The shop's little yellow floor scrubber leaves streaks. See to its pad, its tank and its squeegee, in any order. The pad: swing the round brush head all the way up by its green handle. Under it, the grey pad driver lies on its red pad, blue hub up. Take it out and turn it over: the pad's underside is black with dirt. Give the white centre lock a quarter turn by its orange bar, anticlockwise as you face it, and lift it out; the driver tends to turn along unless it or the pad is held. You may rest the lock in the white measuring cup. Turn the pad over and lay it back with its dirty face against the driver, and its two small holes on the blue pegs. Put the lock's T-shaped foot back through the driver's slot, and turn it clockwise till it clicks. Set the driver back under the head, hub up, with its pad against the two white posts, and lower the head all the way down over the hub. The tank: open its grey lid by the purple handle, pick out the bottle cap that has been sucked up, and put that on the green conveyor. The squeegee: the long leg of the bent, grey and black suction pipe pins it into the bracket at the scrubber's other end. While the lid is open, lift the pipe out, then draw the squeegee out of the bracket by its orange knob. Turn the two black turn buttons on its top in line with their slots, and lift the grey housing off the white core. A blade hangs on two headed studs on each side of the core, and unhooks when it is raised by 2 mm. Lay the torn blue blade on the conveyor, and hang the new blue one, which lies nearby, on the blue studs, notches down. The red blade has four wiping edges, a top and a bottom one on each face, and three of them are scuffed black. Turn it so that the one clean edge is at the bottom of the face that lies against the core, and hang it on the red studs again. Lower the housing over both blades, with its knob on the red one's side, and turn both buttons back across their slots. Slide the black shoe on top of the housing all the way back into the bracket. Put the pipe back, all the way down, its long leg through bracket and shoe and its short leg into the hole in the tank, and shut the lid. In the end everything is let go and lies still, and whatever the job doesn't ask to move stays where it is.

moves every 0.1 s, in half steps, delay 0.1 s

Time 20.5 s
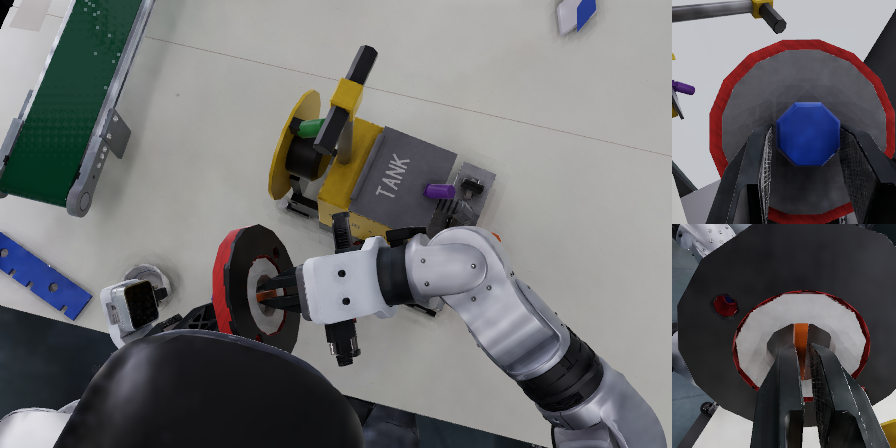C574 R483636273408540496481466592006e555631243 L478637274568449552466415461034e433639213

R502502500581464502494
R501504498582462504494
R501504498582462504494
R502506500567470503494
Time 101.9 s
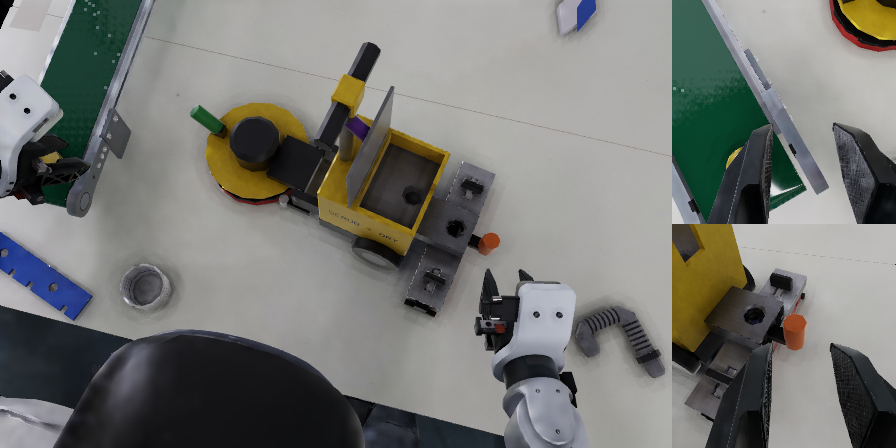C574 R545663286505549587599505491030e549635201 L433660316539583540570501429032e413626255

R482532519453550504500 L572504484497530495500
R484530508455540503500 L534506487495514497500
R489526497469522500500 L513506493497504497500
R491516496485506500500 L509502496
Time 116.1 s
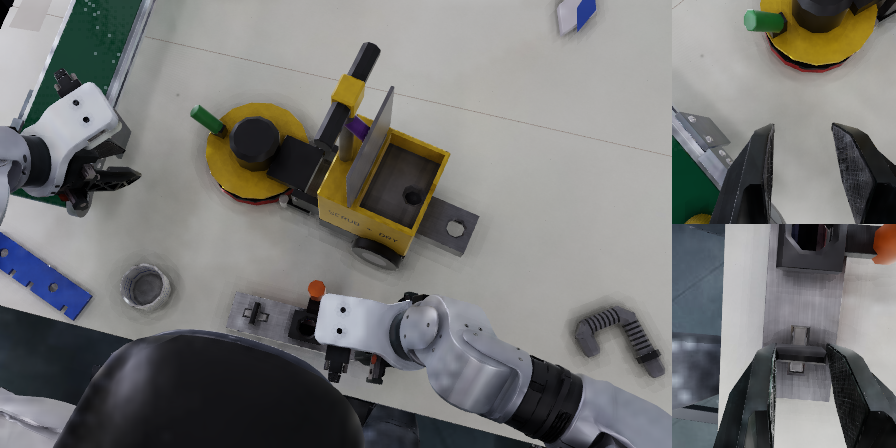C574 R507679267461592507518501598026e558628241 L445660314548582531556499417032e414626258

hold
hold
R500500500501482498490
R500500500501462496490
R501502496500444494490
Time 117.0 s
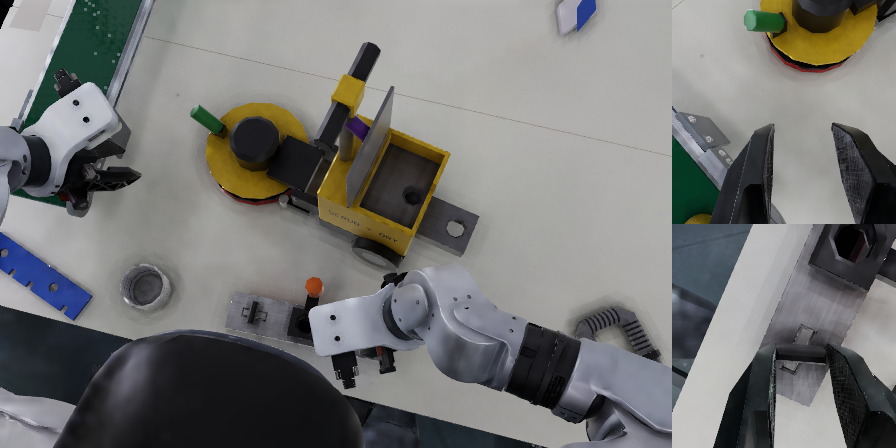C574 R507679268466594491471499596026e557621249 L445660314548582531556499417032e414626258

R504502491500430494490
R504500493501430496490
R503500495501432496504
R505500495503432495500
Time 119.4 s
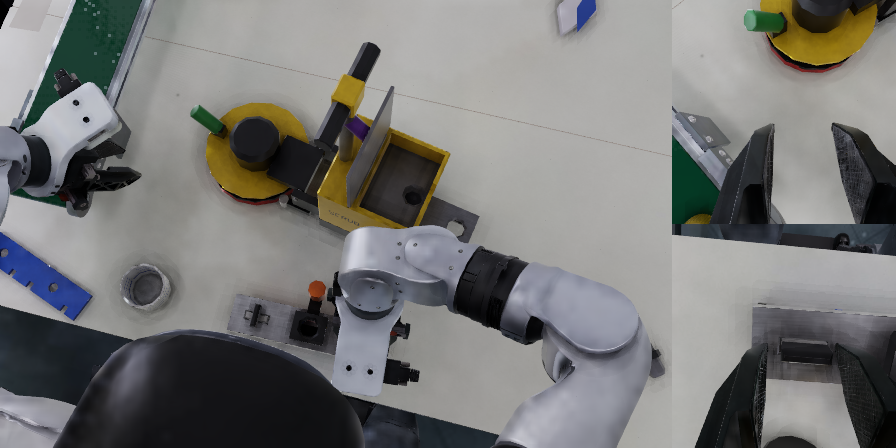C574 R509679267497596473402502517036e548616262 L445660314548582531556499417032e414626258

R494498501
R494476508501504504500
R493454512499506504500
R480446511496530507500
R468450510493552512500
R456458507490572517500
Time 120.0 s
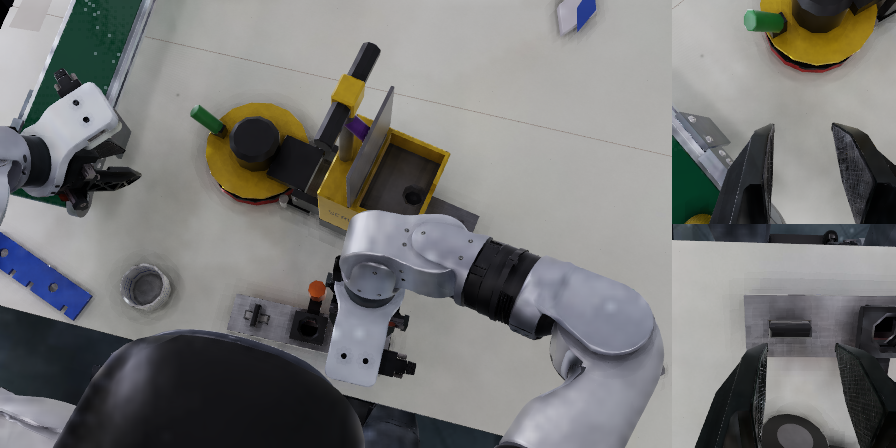C574 R506672269489596473405498533036e549614261 L445660314548582531556499417032e414626258

R451462509488580519500
R448474505487584522500
R450480507487584522500
R452490506487584522500
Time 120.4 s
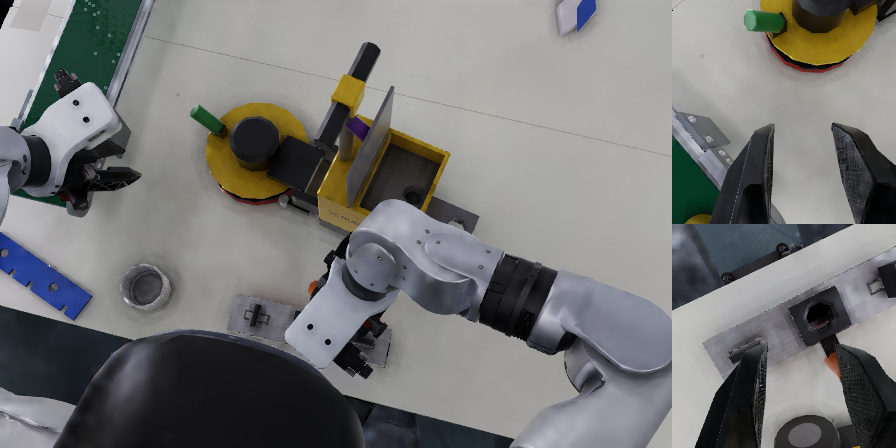C574 R498668270468592477428492569036e552614259 L445660314548582531556499417032e414626258

R454496506489584521500
R456504507489584521500
R458508507491582521500
R459512510490582519500
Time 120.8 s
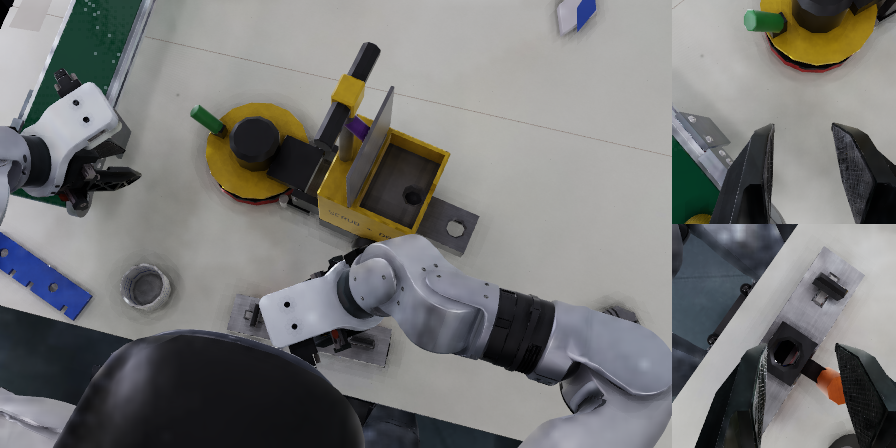C574 R489668271445583495480492598036e552623254 L445660314548582531556499417032e414626258

R462516512490582517500
R469518514489572515500
R477516516492564510500
R491508515497538503500
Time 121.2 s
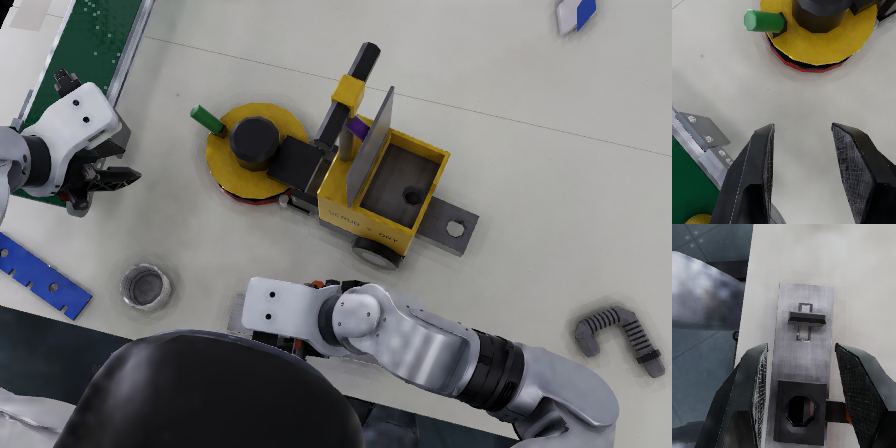C574 R482672272439578514521499598036e547635248 L445660314548582531556499417032e414626258

R495500505500514500500
hold
R497500497
R497498495
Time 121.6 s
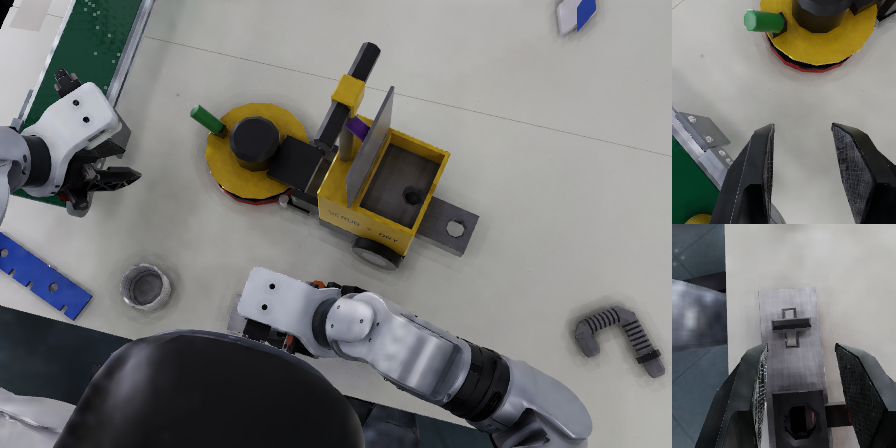C574 R482673274441578520533500594036e544639246 L445660314548582531556499417032e414626258

R497498495
R497498495
R497500497
hold
hold
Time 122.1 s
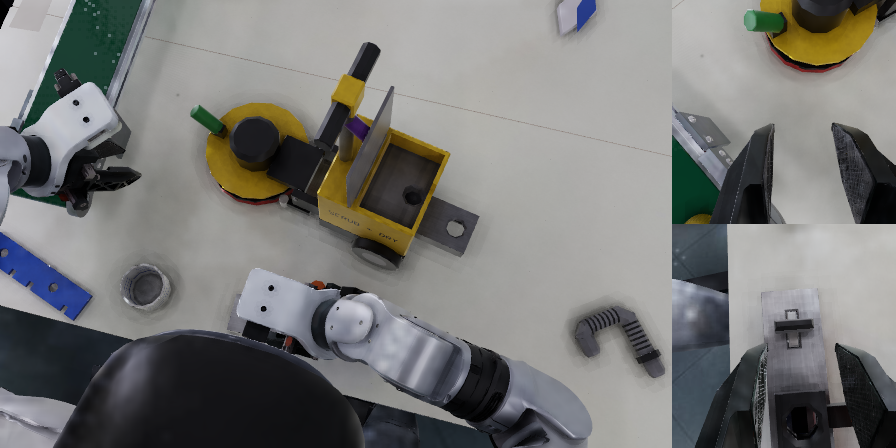C574 R482672273441578520532500595036e544639246 L445660314548582531556499417032e414626258

hold
hold
R492510502
R484516502
R483522506
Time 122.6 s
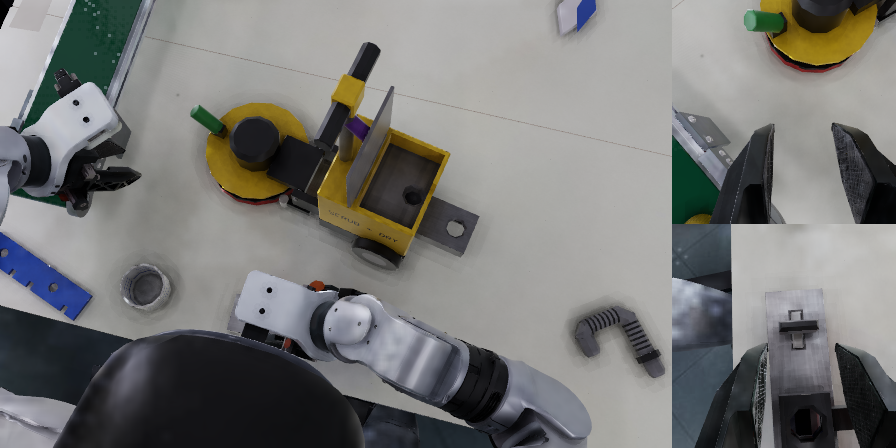C574 R480673273440578519531500595036e543640246 L445660314548582531556499417032e414626258

R485520508
R491516506
R491514506
R491514506
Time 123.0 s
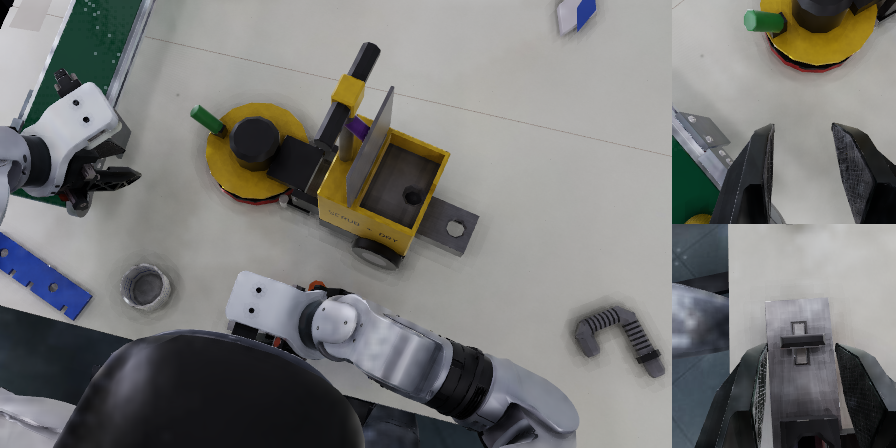C574 R478676274441578519531500595036e541641246 L445660314548582531556499417032e414626258

R489516507
R489514507
R495508503
R499504502
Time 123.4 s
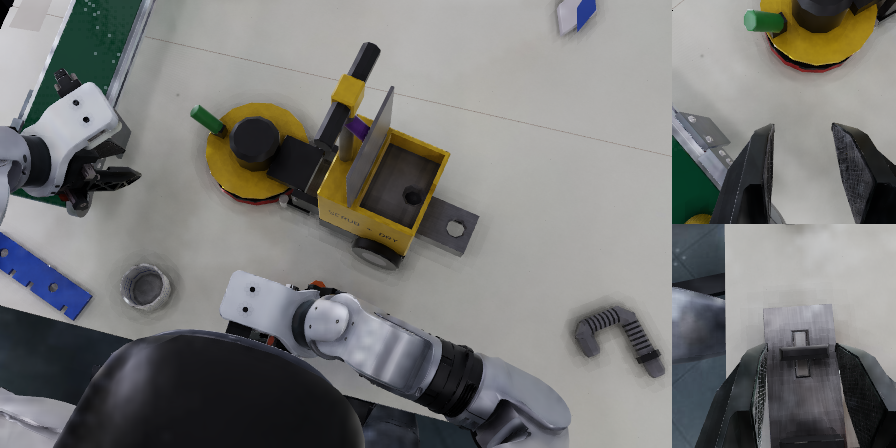C574 R477678274441578519531500595036e540641246 L445660314548582531556499417032e414626258

R500502502500502500483
R500502502500502500483
R500502502498502500489
R500502502498500500493
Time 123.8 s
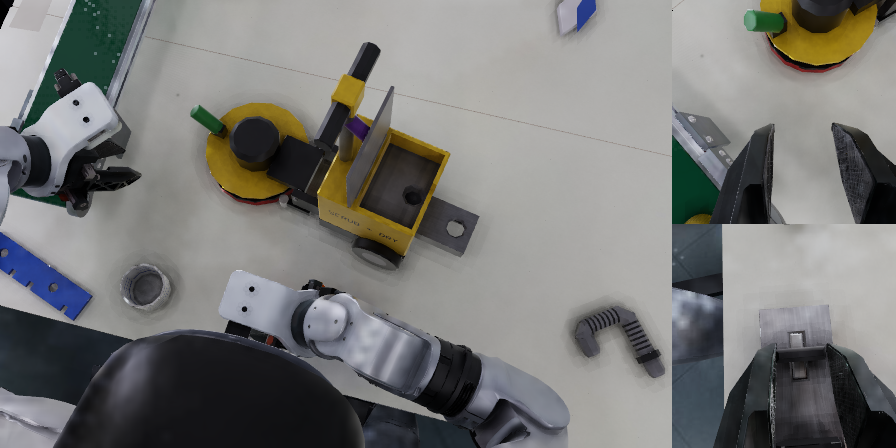C574 R476678274441578520531500595026e540641247 L445660314548582531556499417032e414626258

R500502502498500500493
R500502502500500500493
hold
hold
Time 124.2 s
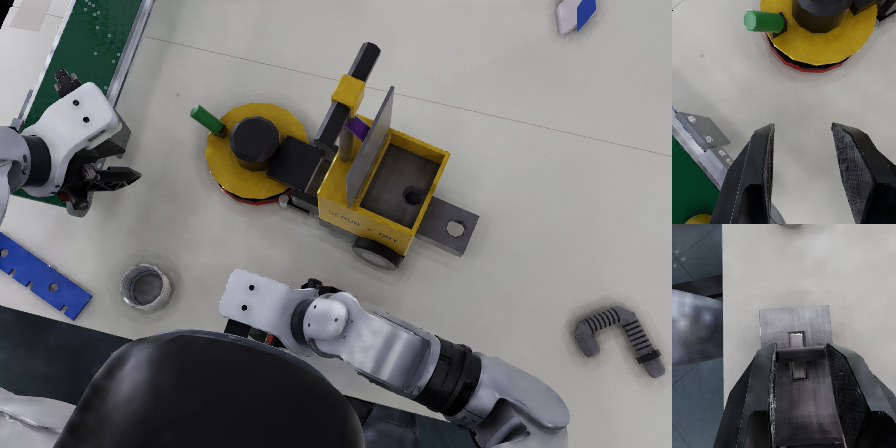C574 R476678275440578519531500595026e540640248 L445660314548582531556499417032e414626258

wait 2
R501502498499482494490
R501502498497462488490
R501502496498444484490
R500502494498438484490
R500502492498434486490
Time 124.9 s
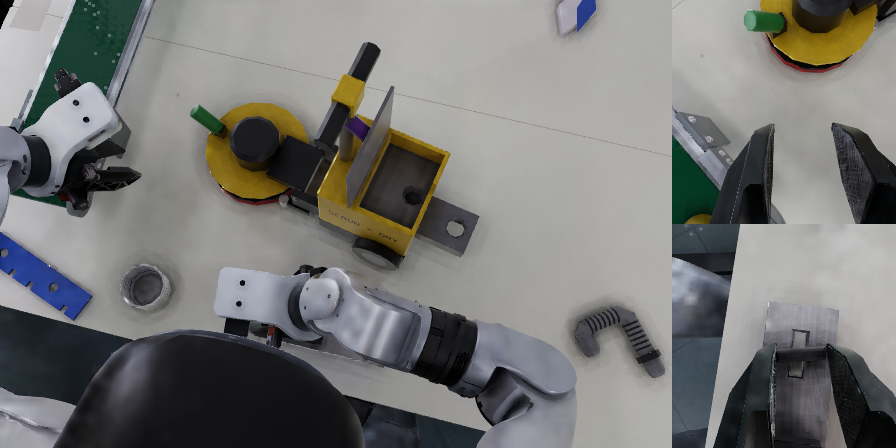C574 R477678275444582505509500600026e540634255 L445660314548582531556499417032e414626258

R500502494500432485490
R500502494502432485490
R501502496504432484504
R503502495506432484500
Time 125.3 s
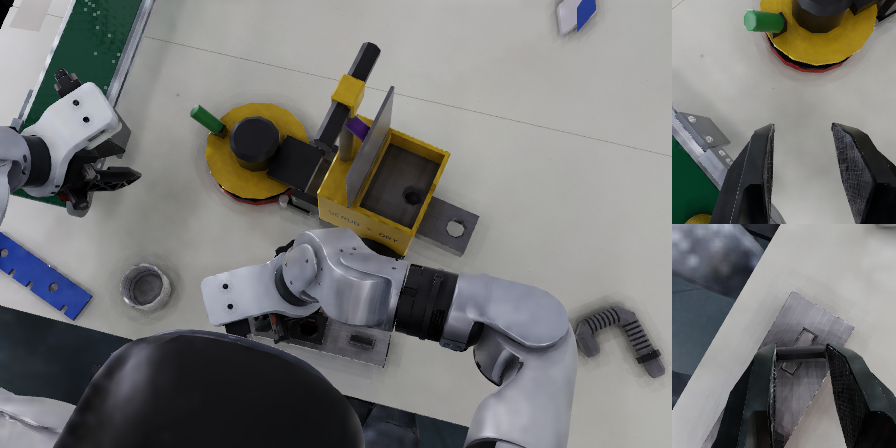C574 R477678274454588485469500595026e537625264 L445660314548582531556499417032e414626258

R504502499509432485490
R506502499509432485490
R506502500511434487504
R506500500512434489500
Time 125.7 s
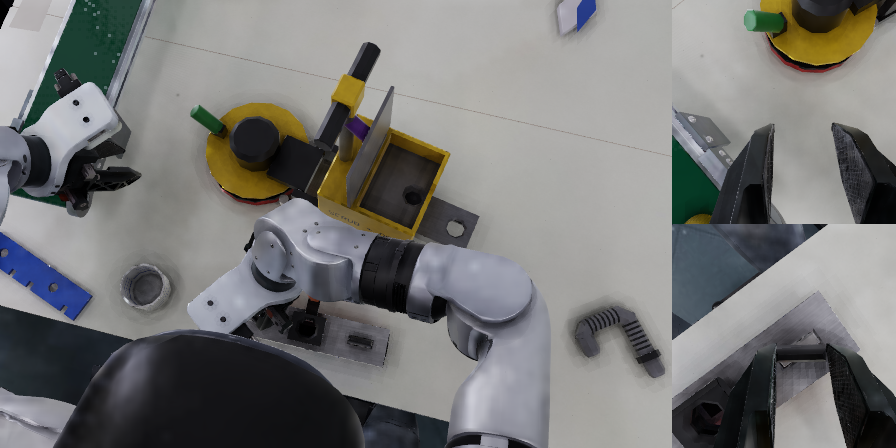C574 R477679274471592474433500574026e529620268 L445660314548582531556499417032e414626258

R507500502514432490490
R507500502514436490490
R507500504514442490504
R505500505509464494500
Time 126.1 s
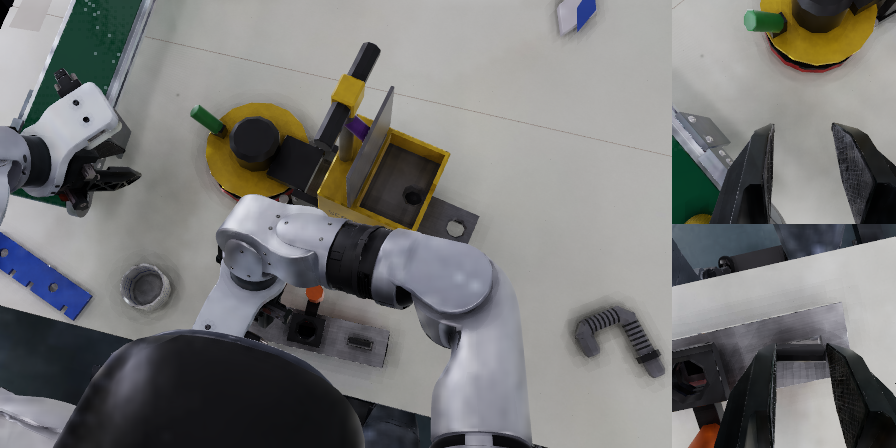C574 R477678273489596473407500538026e523617270 L445660314548582531556499417032e414626258

R505502505503484497500
R503500503500498500490
hold
R502500501500500500504
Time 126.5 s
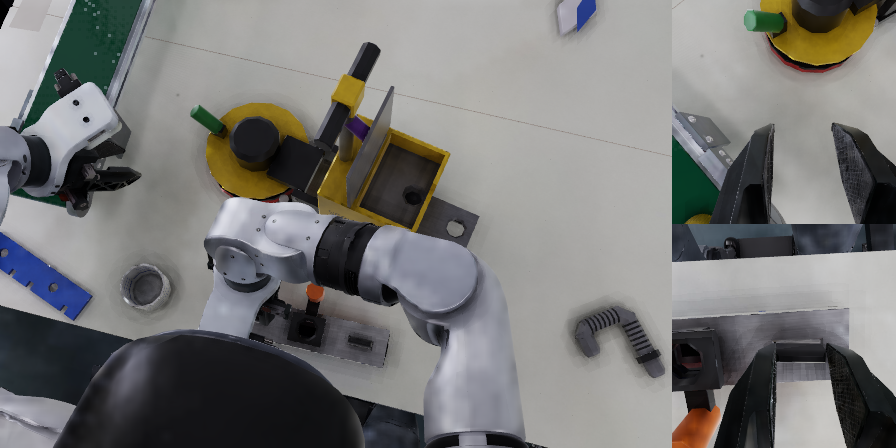C574 R477679274492596474405500531026e521617270 L445660314548582531556499417032e414626258

hold
R502500501500500500514
R502500501500500500511
R499498502500500500507
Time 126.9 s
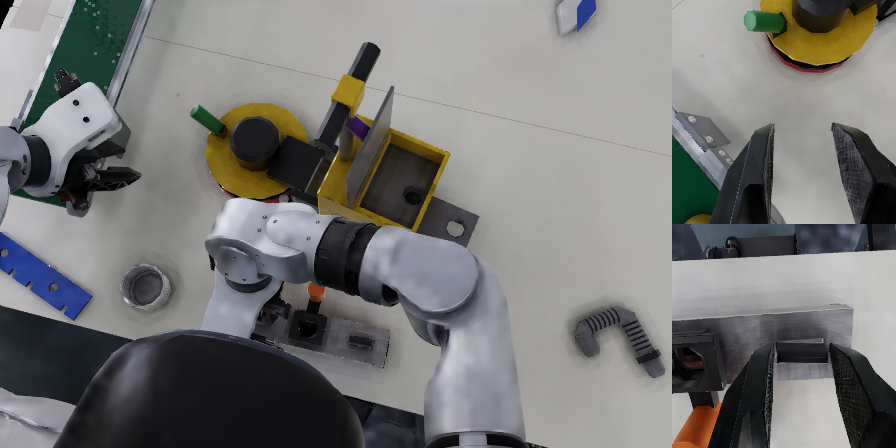C574 R478679274493596474405501531036e521617270 L445660314548582531556499417032e414626258

R497496503
R496496501
R496496499
R498476507499504504500
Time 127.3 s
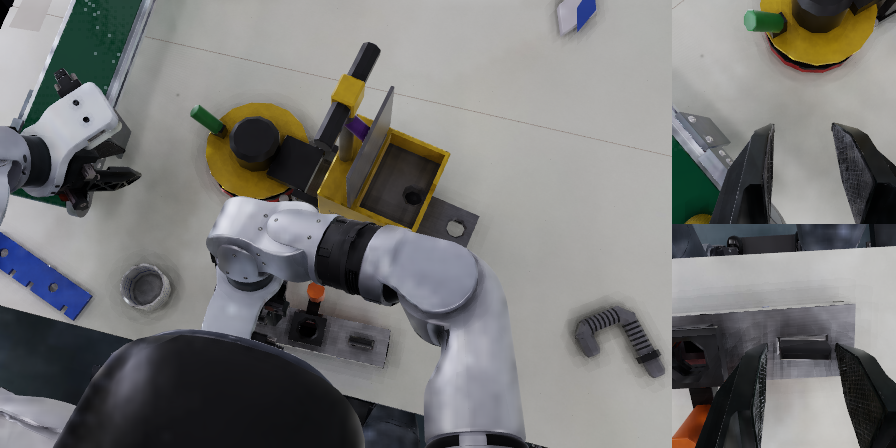C574 R478679274493596474405501531036e521617270 L445660314548582531556499417032e414626258

R501456512499508504500
R508454508492530517500
R512466499486550526500
R519476495482568536500
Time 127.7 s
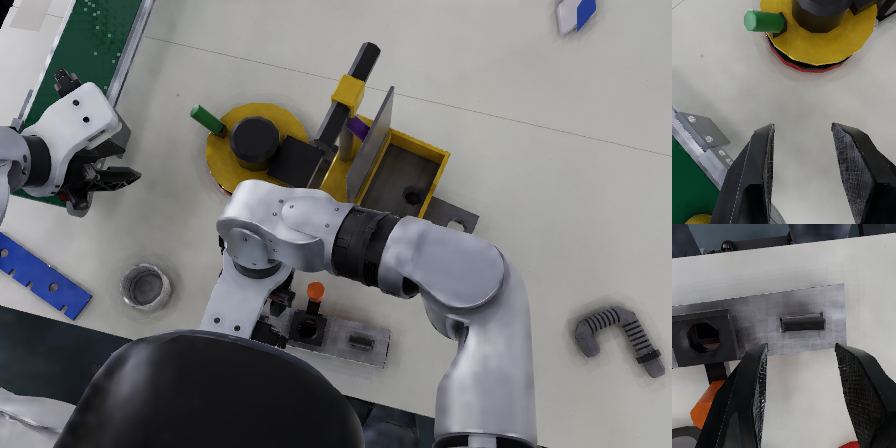C574 R480674276485595474409497541036e527615270 L445660314548582531556499417032e414626258

R523476494483574537500
R531476498485578539495
R530474496487578538495
R538476503488582532495
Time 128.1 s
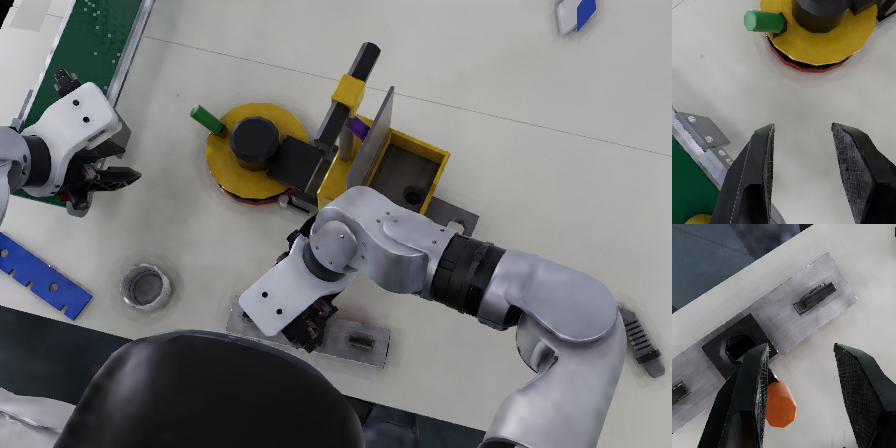C574 R487671276454586479440487579033e545617263 L445660314548582531556499417032e414626258

R536476505489580530500
R540482512485582522500
R539484515482582519500
R535492516478574512500
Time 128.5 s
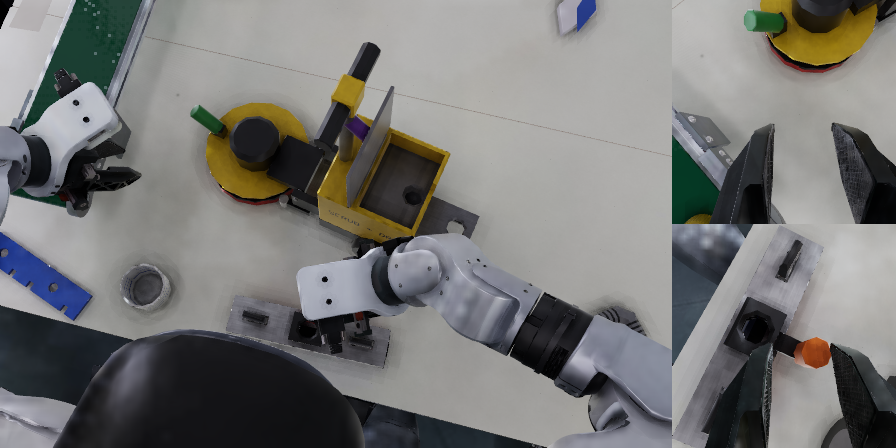C574 R497669278436577505496490599030e558618249 L445660314548582531556499417032e414626258

R531496515475564508500
R515496509485536506500
R509498502492518502500
hold
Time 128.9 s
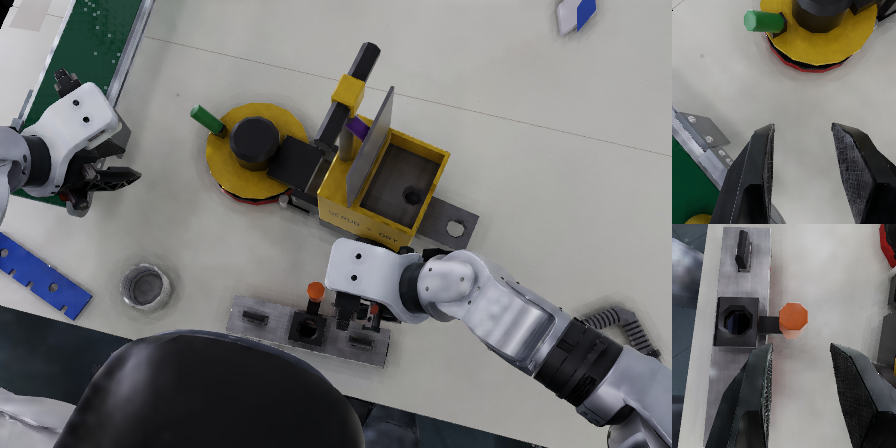C574 R500668280436575516523499597030e561619244 L445660314548582531556499417032e414626258

R501500496
R501500496
R501500496
hold
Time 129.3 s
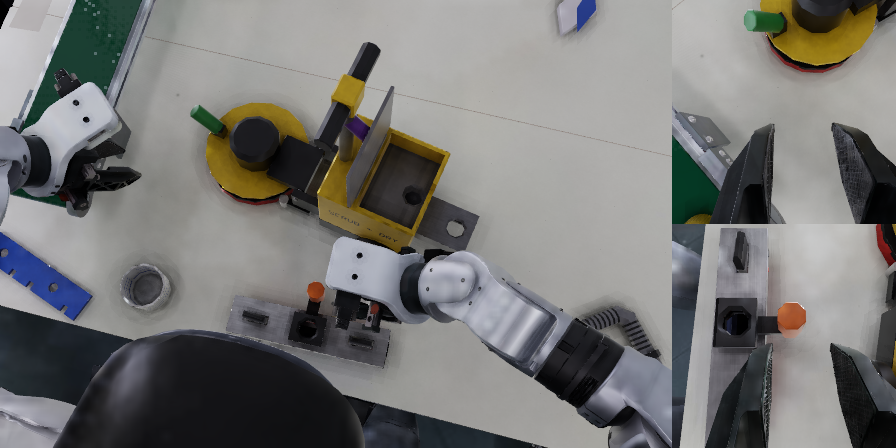C574 R500668280436575516524500597030e561619244 L445660314548582531556499417032e414626258

hold
hold
hold
R488514501
R478524504
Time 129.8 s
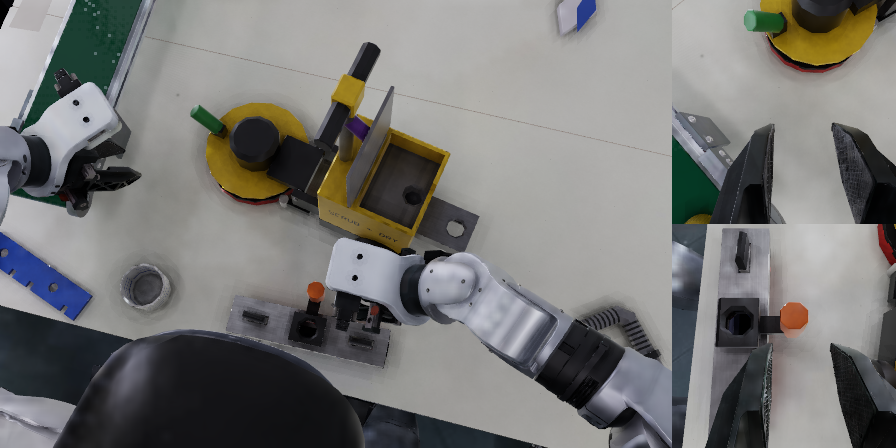C574 R500668280436575516524500597030e561619244 L445660314548582531556499417032e414626258

R474530505501498498500
R490526502
R494522501
R493520504
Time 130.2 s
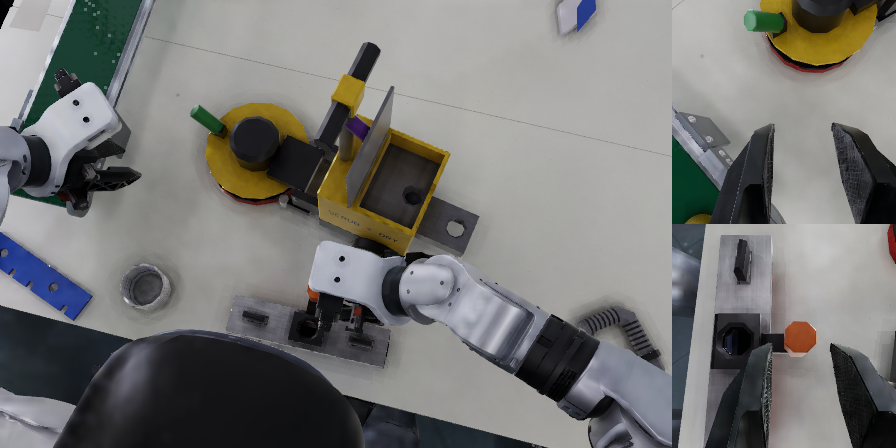C574 R496672280436575516523500597030e558622246 L445660314548582531556499417032e414626258

R488520503
R495516503
R496514501
R494516501
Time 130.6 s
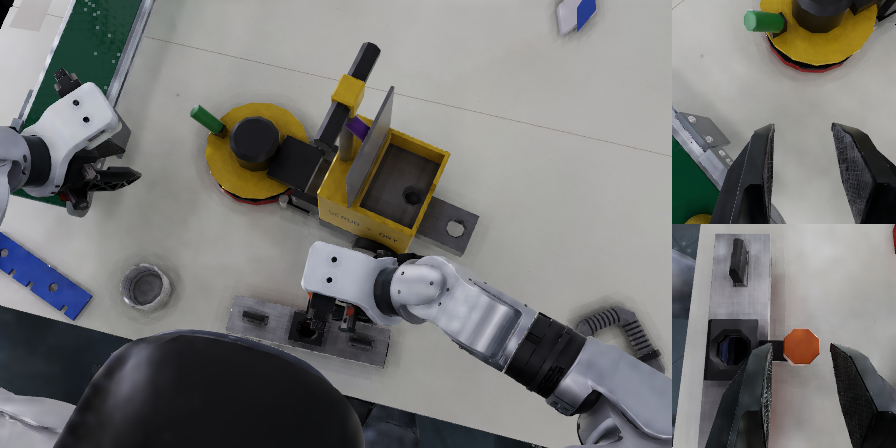C574 R495674281436575516523500597030e557624247 L445660314548582531556499417032e414626258

R490518502
R490516502
R496510501
R498506500
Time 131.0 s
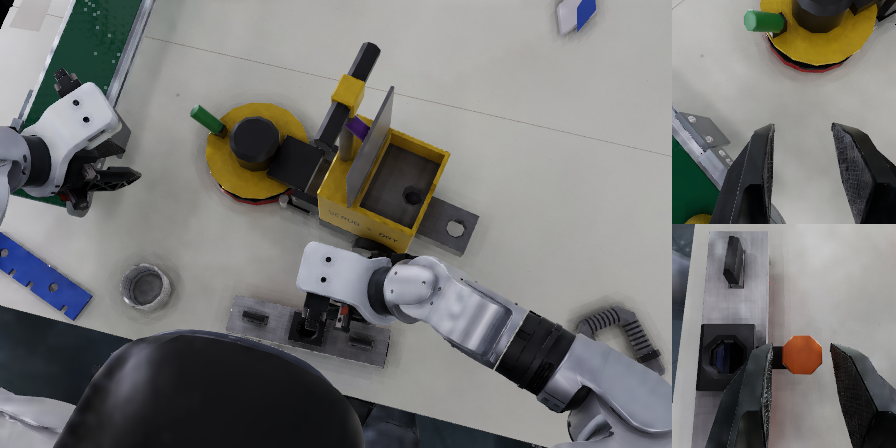C574 R493676281436575516524500597030e556625248 L445660314548582531556499417032e414626258

R500504500502500500478
R500504500502500500478
R500502500502498500488
R500502500502498500490
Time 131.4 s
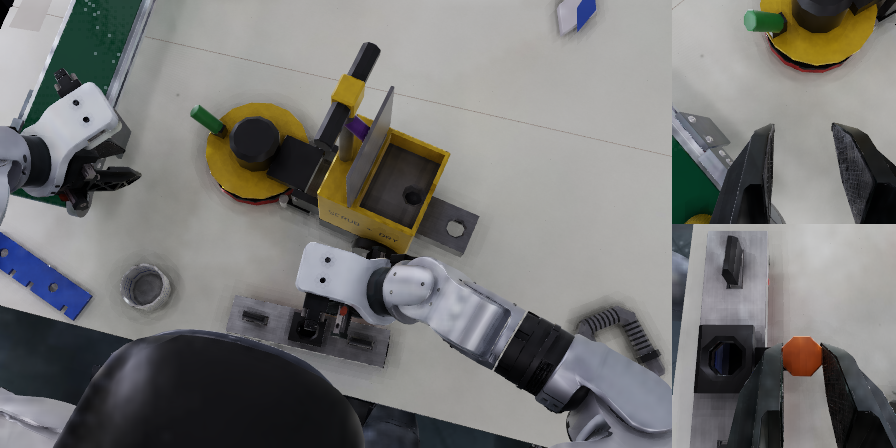C574 R493676281436575516524500597019e556626248 L445660314548582531556499417032e414626258

R500502500502498500490
R500502500501500498490
hold
hold
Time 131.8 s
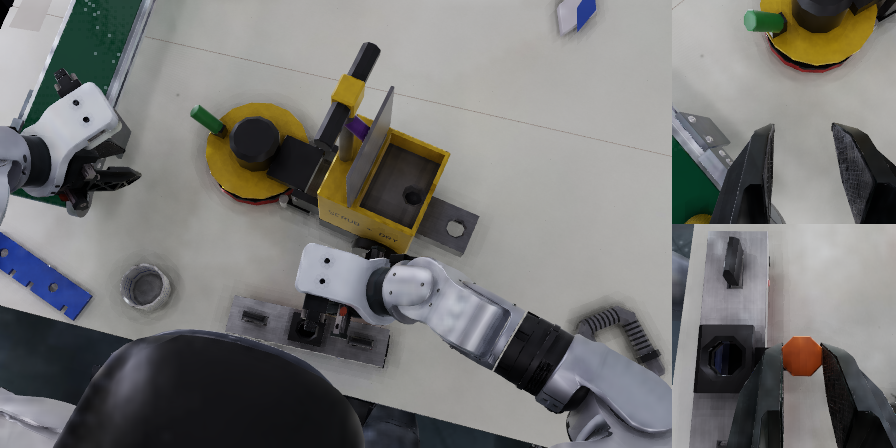C574 R493676281436575516523499597019e556626248 L445660314548582531556499417032e414626258

hold
hold
hold
hold
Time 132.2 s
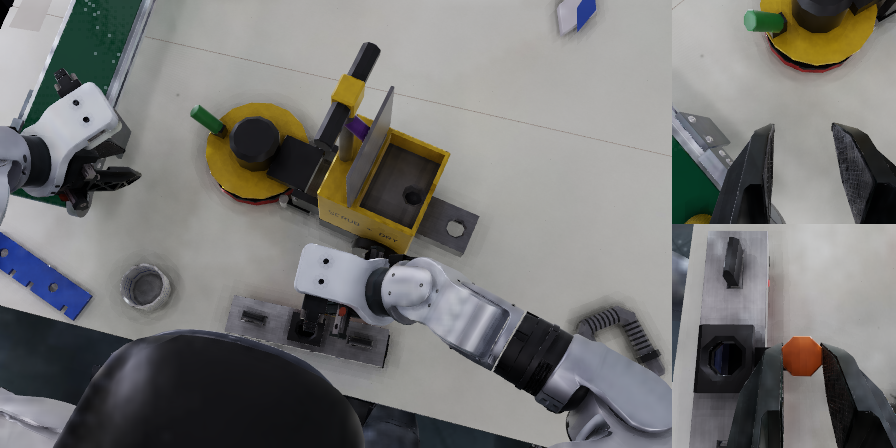C574 R493676281436575516523498597019e556626248 L445660314548582531556499417032e414626258

hold
hold
R500490500
R500476500
R500458500
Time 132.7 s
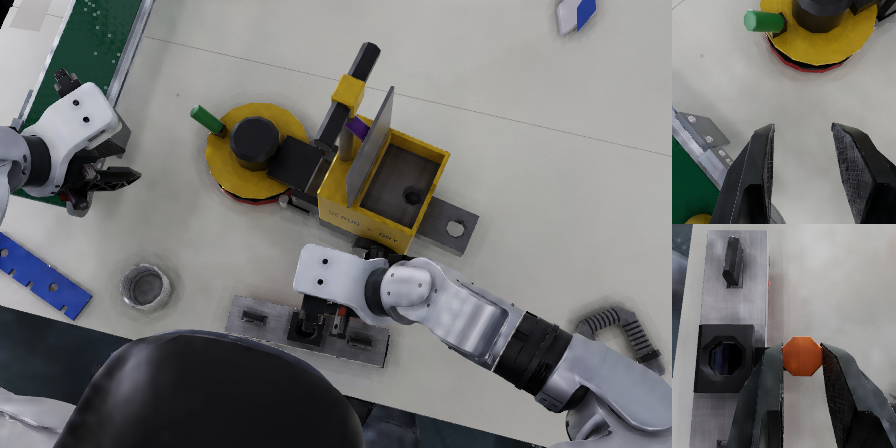C574 R493676281438577516523498597019e556625248 L445660314548582531556499417032e414626258

R498444500
R514436497490500502490
R536438489481504499490
R583446479461514493490
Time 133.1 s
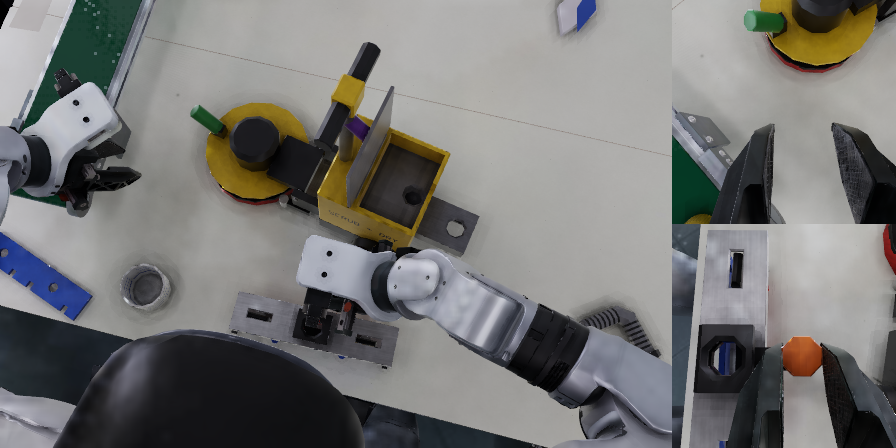C574 R498668281441580514526502597019e559619248 L445660314548582531556499417032e414626258

R610450470446518491490
R634454476440528493490
R637456486441534497490
R644464498449544503490
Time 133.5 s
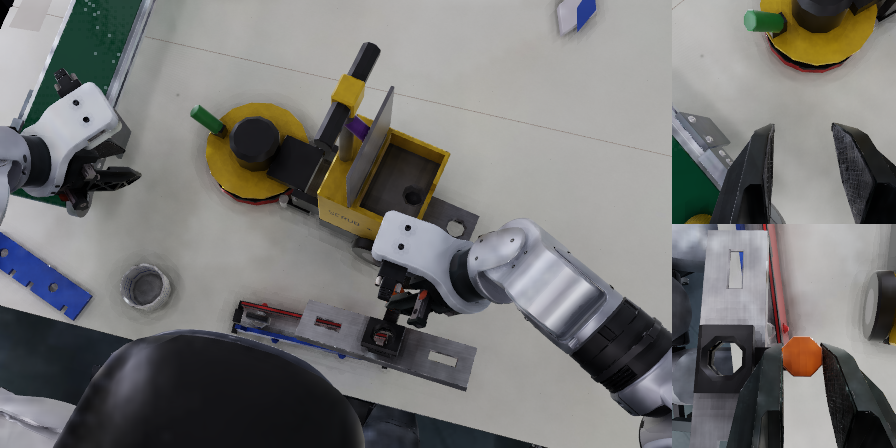C574 R521661276448585495541531586019e563609243 L445660314548582531556499417032e414626258

R649472511457552503490
R654482531472564503490
R652486544482572503490
R641498557500584498490
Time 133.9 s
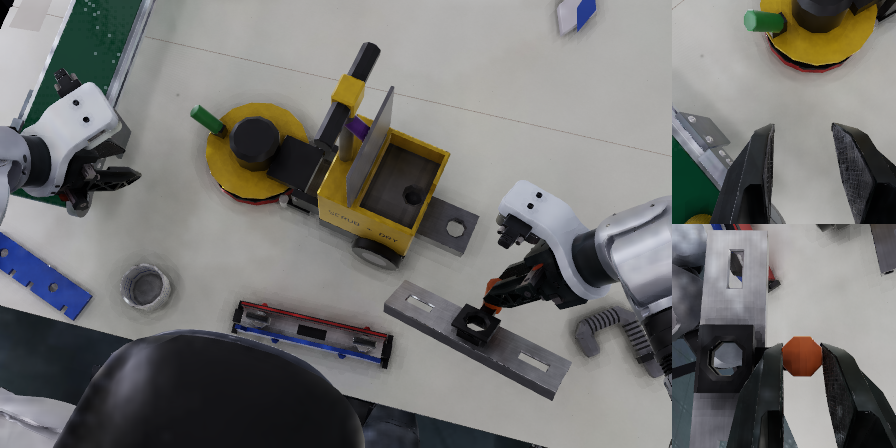C574 R546658279445584495567547557019e564605241 L445660314548582531556499417032e414626258

R626504565511588495490
R602512567522590488490
R581514568529590482490
R552516559531588477490
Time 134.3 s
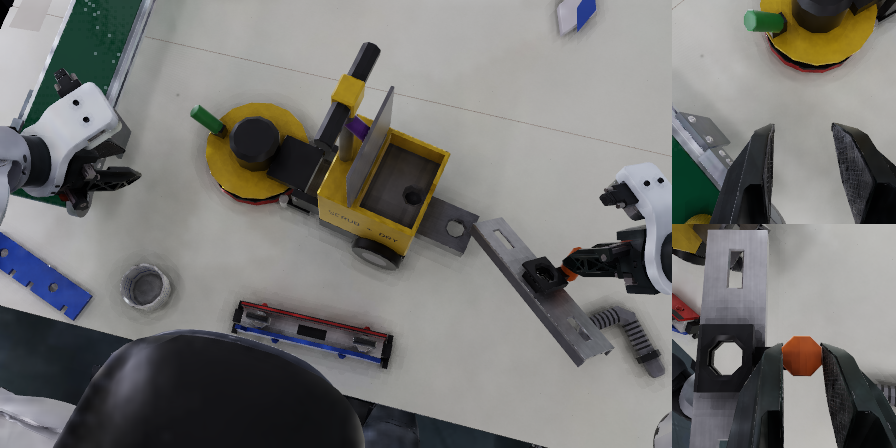C574 R566664288460588527592536517019e564609240 L445660314548582531556499417032e414626258

R535512557534586473490
R502508547537580468490
R486504543538578461490
R458500523537574459490
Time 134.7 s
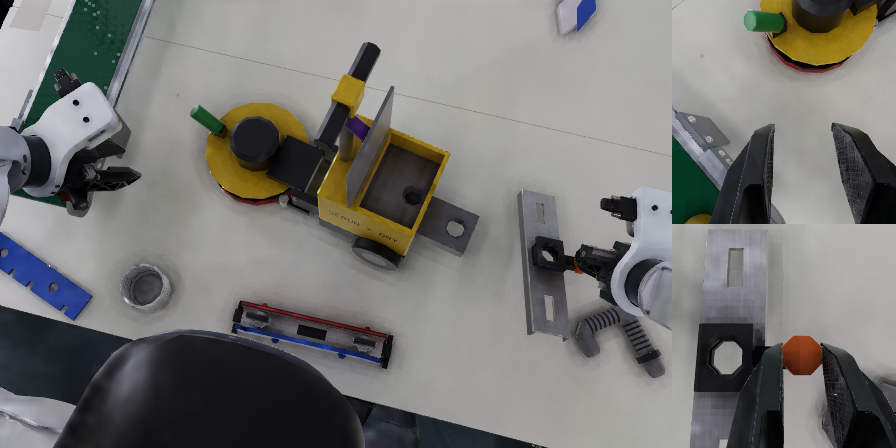C574 R570673291496589545597515479019e565616232 L445660314548582531556499417032e414626258

R443494511537572459490
R455500495527554470490e457586468
R475504498522534480490e460566481
R507516502514518484490
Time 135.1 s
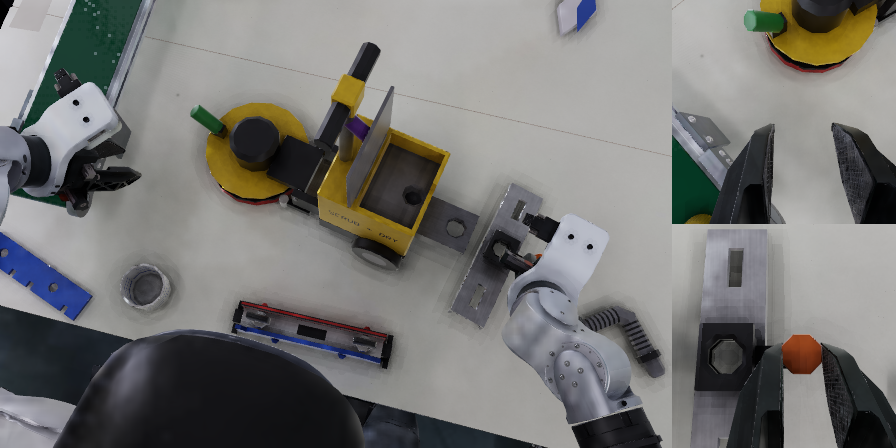C574 R558679290532579552585502447019e559631223 L445660314548582531556499417032e414626258

R512526507510510491490
R510520506505504497490
R509508504
R507498502
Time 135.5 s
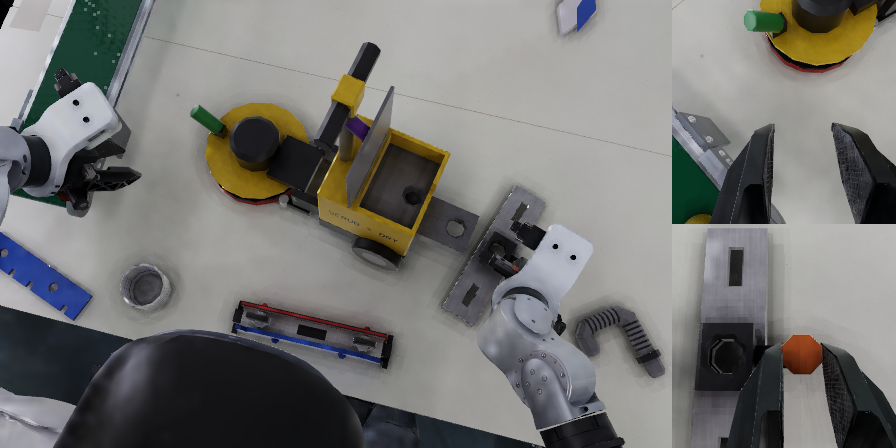C574 R559682290536576554583500444019e556636223 L445660314548582531556499417032e414626258

R507498502
R505496503
R504498501
R504498501
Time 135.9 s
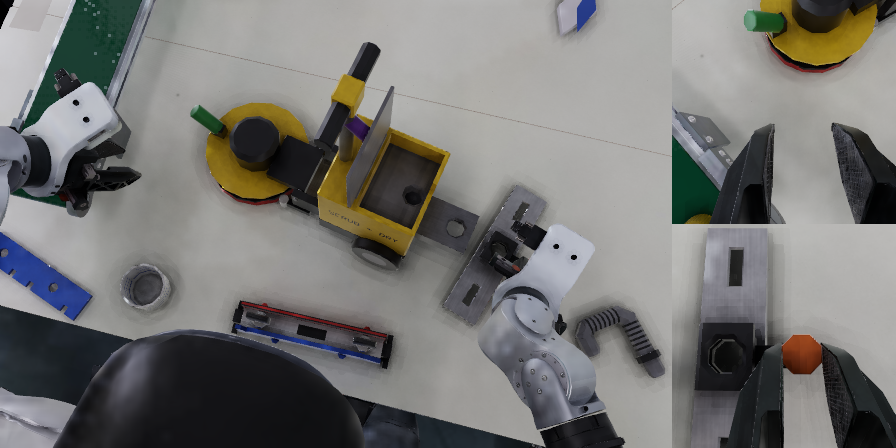C574 R559683290537576554583500444019e556636223 L445660314548582531556499417032e414626258

R504498501
hold
hold
hold
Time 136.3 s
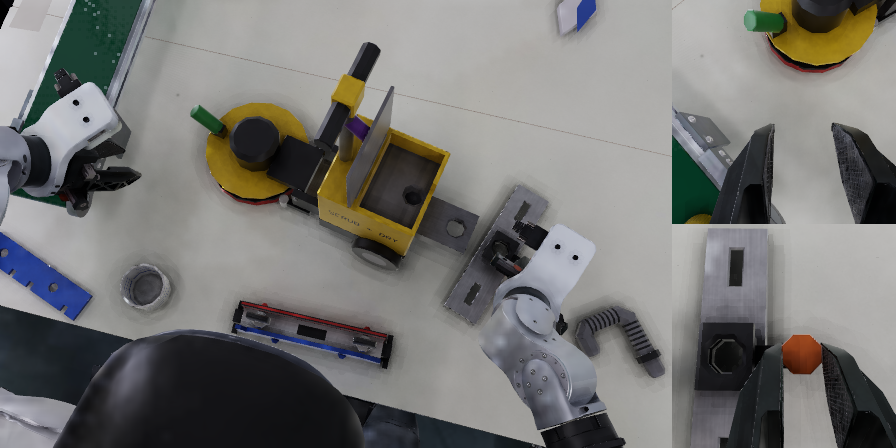C574 R560682290537576554582500443019e556636222 L445660314548582531556499417032e414626258

R500498500502500500514
R500498500500500500511
R500498500500500500507
hold
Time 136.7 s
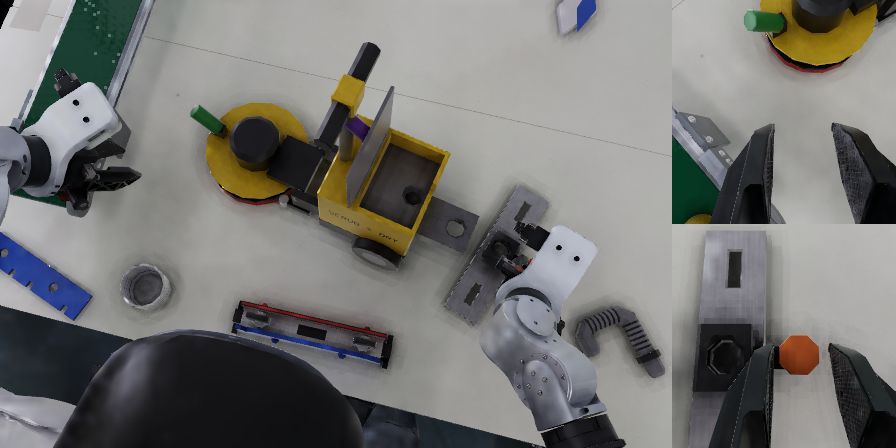C574 R560682290538575554582500443029e556636222 L445660314548582531556499417032e414626258

R496498501
hold
R489482488 L521506478498512500500
R481466476500498500500 L545514458498522500500
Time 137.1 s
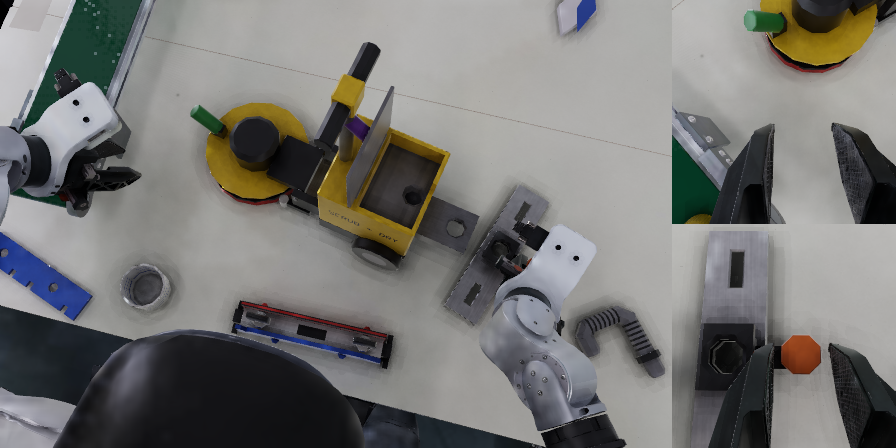C574 R560681290537575554582500443029e557634221 L446660313548582531555499417032e414627257

R467464467505478505500 L577520431496538501493
R456474466508462508500 L594524416496546501493
R443486471511440512500 L601526404496552501492
R432490478514424513500 L602528397497554503495
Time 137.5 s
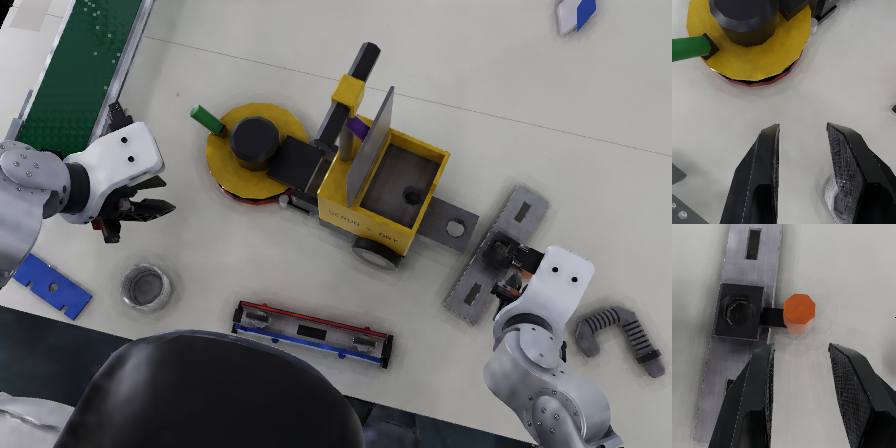C574 R555678284527575560590503456029e559630215 L458662303553583519537498407025e415628256

R433494480515416509500 L598532392497554503493
R431498481515414509500 L596534391499554502494
R431502481514414505494 L589540388500552500495
R436510475509414502494 L582542386500552498500
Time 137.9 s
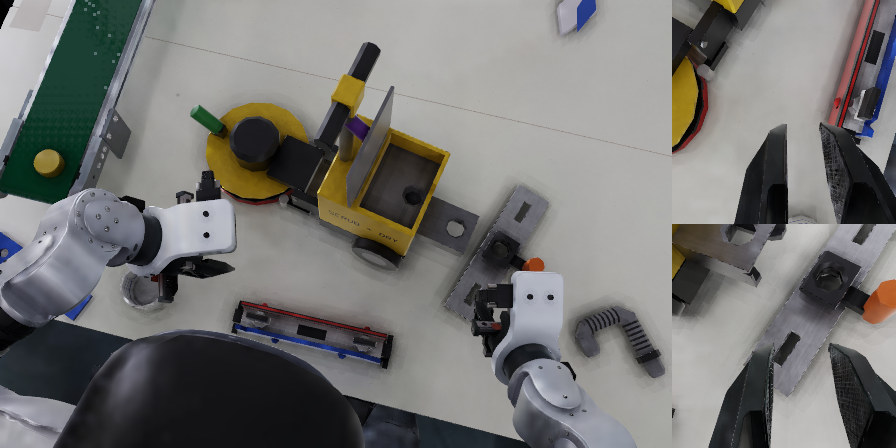C574 R543676280489570570599511505028e563622210 L475667285556583501506498400017e417631257

R435512471506414499494 L568542396500544498500
R436510469505414497500 L557538407501540496500
R435508463505412495500 L534526440500524498500
R434506461504412493500 L517512469500514498500
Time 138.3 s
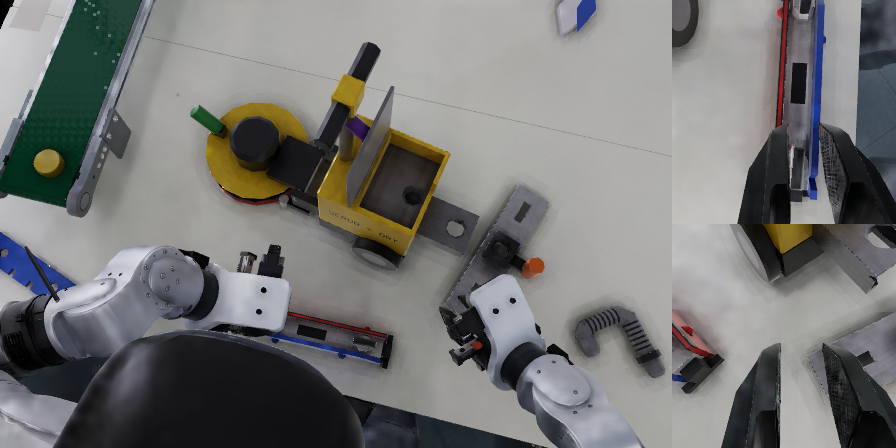C574 R531676277453566559583509555021e564620213 L486673270556582488482499402016e421635259

R434500453501414487500 L507502486
R433494449500416485500 L504500491
R439488446498426484500 L502502491
R447488446497436482500 L502502491
